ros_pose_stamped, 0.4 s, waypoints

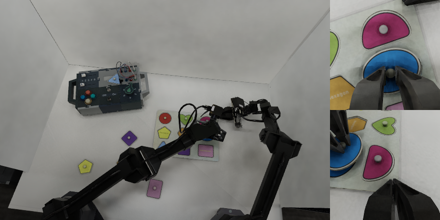R 500 -272 16, -7 85 -52, 100 8 -1, 0. L 406 -208 36, 33 -9 -94, -33 -94 -3, 12. Camera 61 -32 934, 44 3 -90, 9 -100 1
right_pose: {position: {x: 0.5003, y: -0.2721, z: 0.0164}, orientation: {x: -0.591, y: -0.639, z: -0.331, w: 0.364}}
right_gripper: {position: 0.0000}
left_pose: {position: {x: 0.4058, y: -0.2076, z: 0.0363}, orientation: {x: 0.970, y: -0.168, z: 0.174, w: 0.014}}
left_gripper: {position: 0.0118}

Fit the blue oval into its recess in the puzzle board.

right_pose: {position: {x: 0.5003, y: -0.2720, z: 0.0163}, orientation: {x: -0.591, y: -0.639, z: -0.331, w: 0.364}}
left_pose: {position: {x: 0.4050, y: -0.2101, z: 0.0335}, orientation: {x: 0.970, y: -0.167, z: 0.174, w: 0.014}}
left_gripper: {position: 0.0000}
